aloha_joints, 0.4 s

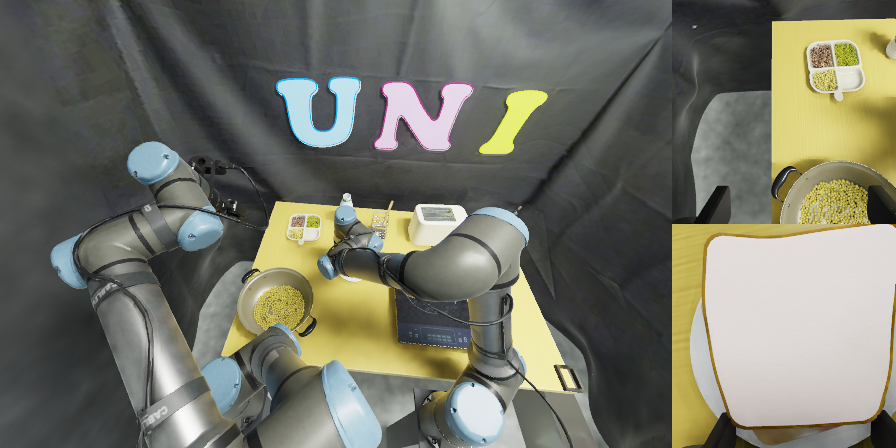R joints -43 -118 -104 -46 87 146, 518 25 26, 4 -4 -100, -98 17 -5, 87. L joints -46 -54 -111 -85 72 41, 375 365 420, 47 -1 -88, -2 -100 0, 88. Camera -119 25 962, 67 4 -74, 9 -100 2
[-0.809, -0.944, -1.937, -1.478, 1.262, 0.719, 1.00, -0.758, -2.065, -1.815, -0.807, 1.514, 2.554, 0.99]

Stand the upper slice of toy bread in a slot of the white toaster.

[-0.809, -0.944, -1.937, -1.478, 1.262, 0.719, 1.00, -0.788, -1.993, -1.855, -0.774, 1.514, 2.580, 0.87]
